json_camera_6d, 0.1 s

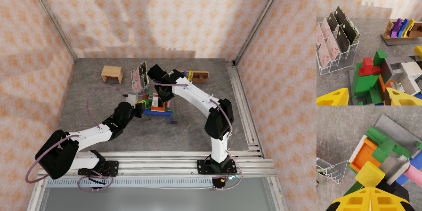R 27 -60 925, -4 14 99, 44 89 -11, 0. L -102 -22 929, 38 -57 73, 92 20 -33, 38. Camera 953, 1 -49 -87
{"right": {"position": [0.027, -0.060, 0.925], "rotation": [0.896, -0.433, 0.100, 0.443, 0.890, -0.106], "gripper": 0.000}, "left": {"position": [-0.102, -0.022, 0.929], "rotation": [-0.043, -0.798, -0.602, 0.923, 0.199, -0.330], "gripper": 0.038}}

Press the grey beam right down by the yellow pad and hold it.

{"right": {"position": [0.026, -0.067, 0.922], "rotation": [0.915, -0.383, 0.127, 0.397, 0.911, -0.112], "gripper": 0.000}, "left": {"position": [-0.102, -0.020, 0.930], "rotation": [-0.041, -0.799, -0.600, 0.922, 0.200, -0.330], "gripper": 0.038}}
